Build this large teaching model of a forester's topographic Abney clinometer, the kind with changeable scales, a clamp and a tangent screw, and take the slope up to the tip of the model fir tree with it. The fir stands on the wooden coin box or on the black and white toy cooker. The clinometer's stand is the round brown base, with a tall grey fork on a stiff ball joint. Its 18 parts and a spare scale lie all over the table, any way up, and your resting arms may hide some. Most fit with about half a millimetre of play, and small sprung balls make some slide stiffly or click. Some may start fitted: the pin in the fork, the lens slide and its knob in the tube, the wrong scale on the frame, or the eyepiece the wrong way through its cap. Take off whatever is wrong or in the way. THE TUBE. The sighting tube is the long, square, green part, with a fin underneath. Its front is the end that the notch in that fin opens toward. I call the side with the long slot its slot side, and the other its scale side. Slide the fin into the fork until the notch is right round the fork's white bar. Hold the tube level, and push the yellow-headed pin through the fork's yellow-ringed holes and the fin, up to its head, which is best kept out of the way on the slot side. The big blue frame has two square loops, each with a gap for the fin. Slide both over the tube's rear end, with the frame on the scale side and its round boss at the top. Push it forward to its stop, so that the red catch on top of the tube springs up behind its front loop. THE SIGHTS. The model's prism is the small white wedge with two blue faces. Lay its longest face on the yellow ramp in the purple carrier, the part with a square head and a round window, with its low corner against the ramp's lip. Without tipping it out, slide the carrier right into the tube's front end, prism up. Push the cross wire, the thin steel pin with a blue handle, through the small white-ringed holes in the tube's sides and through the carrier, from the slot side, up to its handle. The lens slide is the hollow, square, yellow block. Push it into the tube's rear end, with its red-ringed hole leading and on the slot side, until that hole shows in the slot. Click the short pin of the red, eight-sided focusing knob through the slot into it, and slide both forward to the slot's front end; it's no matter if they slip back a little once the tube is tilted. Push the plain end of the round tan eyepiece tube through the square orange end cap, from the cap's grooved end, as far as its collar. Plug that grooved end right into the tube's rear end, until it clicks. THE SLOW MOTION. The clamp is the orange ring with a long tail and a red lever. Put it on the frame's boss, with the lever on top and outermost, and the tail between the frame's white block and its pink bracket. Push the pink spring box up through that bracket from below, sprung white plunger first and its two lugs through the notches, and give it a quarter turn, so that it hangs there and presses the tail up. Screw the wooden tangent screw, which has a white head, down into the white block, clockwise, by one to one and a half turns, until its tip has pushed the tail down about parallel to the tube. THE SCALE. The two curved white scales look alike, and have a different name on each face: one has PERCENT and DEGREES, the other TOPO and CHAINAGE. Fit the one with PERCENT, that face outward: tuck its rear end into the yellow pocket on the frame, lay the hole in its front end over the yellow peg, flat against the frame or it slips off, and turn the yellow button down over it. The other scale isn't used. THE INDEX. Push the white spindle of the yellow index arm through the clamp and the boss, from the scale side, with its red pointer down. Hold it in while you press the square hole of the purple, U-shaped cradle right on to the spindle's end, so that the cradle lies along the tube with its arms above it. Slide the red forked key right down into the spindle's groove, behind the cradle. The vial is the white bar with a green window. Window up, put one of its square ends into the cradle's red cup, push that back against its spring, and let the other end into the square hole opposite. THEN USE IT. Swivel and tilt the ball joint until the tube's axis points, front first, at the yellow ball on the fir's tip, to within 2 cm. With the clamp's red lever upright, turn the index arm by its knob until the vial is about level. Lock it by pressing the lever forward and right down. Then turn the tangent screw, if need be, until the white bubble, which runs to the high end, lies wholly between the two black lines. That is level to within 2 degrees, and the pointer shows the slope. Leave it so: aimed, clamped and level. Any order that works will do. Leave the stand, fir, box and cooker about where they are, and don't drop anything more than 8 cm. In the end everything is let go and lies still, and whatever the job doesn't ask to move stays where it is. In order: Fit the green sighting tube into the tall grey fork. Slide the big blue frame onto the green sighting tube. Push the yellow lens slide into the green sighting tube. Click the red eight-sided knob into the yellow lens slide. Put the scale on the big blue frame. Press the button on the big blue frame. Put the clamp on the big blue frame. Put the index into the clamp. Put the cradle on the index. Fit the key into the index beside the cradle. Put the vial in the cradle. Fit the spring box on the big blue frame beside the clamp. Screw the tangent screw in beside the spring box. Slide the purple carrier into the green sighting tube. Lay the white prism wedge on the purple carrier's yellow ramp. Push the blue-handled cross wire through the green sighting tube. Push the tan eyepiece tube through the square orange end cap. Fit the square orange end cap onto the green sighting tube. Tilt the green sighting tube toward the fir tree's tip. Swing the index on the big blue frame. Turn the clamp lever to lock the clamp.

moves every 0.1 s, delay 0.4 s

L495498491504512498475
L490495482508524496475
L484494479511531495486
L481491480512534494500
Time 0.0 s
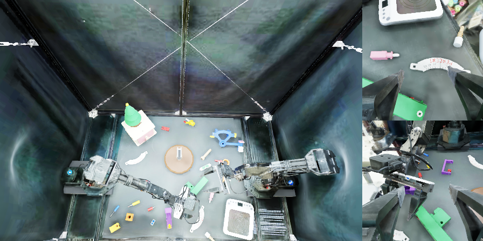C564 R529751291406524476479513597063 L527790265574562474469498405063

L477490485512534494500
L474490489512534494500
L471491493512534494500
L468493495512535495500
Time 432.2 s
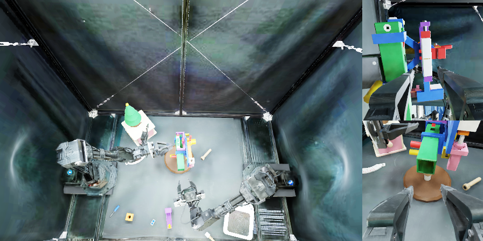C564 R507765294464533587592496539038 L495757340595496530495400503032

R467487446504462499500
R464490450506463499500
R463491451507463499500
R468494452509463499500
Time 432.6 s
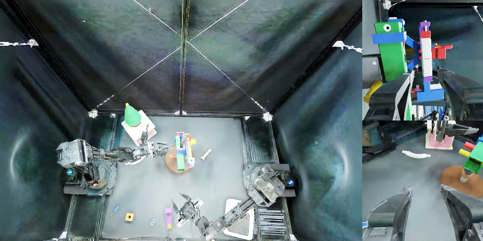C564 R497761273429533562564491577038 L495757340595496530495400503032

R471495453509463499500
R479498453511464498500
R485502453512465497500
R493505453513465497500
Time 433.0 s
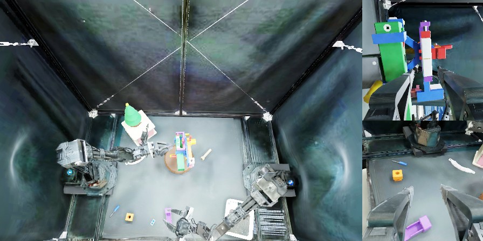C564 R484759253409531526522482596038 L495757340595496530495400503032

R498509454513465497500
R505512458514465497500
R509515462514466497500
R515517468515467496500
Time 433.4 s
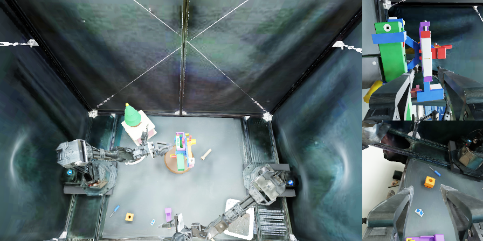C564 R479760235406533489478468592038 L495757340595496530495400503032

R520519472515467496500
R525522477515467495500
R528523482515467494500
R533525490515468493500
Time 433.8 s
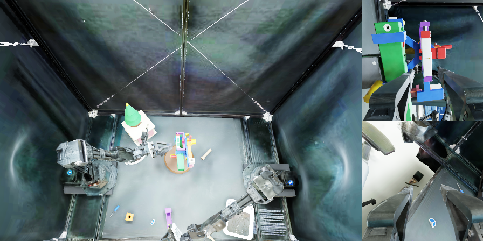C564 R483766219420541457441454566038 L495757340595496530495400503032

R536526495515468492500
R539527504515468491500
R542526509515468491500
R544525518515469489500
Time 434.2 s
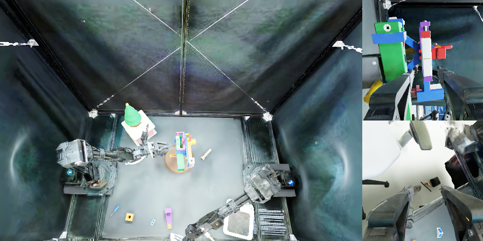C564 R494775211446557438418448524038 L495757340595496530495400503032

R544524523515469488500
R546522531515469487500
R547519536515470486500
R543514539514474485500
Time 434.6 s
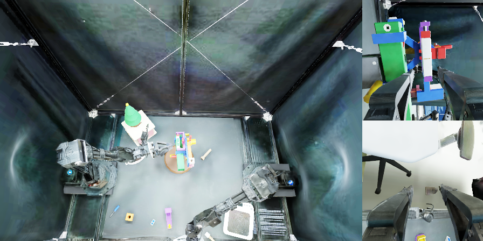C564 R510786213479574436413456479038 L495757340595496530495400503032

R540511540513476485500
R532513535510483486500
R527516528508488486500
R521519518505495488500
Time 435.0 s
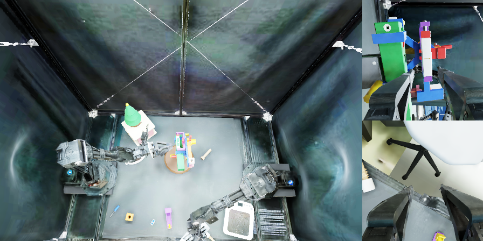C564 R527793224513586451424477440038 L495757340595496530495400503032

R518521512503498490500
R512514507501500493500
R508507505500501495500
R506503504500502496500
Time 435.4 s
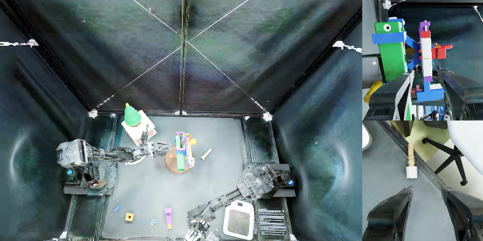C564 R536799234533588465434495425038 L495757340595496530495400503032

R505502504500502496500
R505501503499501497500
R505501503499501497500
R503500502
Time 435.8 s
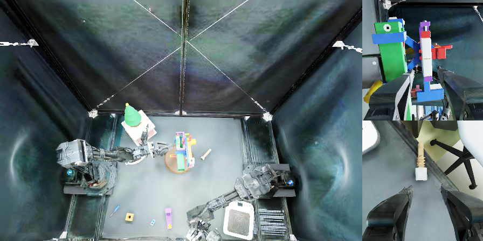C564 R538802235536587467435499424038 L495757340595496530495400503032

R502499501
hold
hold
hold
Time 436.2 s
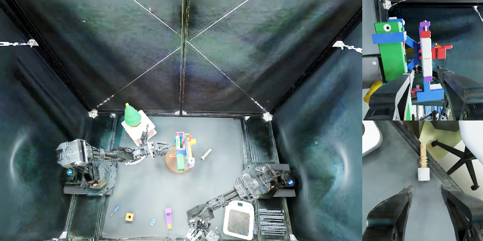C564 R538803236538586466434500425038 L495757340595496530495400503032

hold
hold
R503507498
R506513495
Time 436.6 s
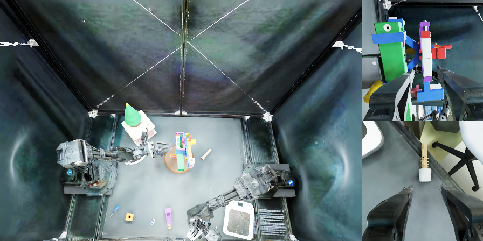C564 R539803236539586466434500425038 L495757340595496530495400503032

R506515494
R506515493
R506514493
R507512493
R506511494
R505509495
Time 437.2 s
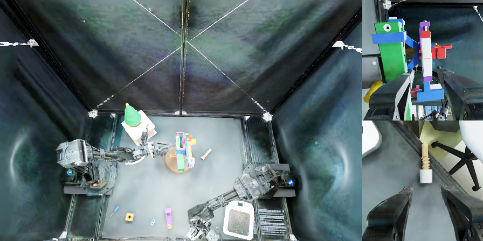C564 R540806235538586465433500426038 L495757340595496530495400503032

R505508495
R505509495
R505508495
R504506496
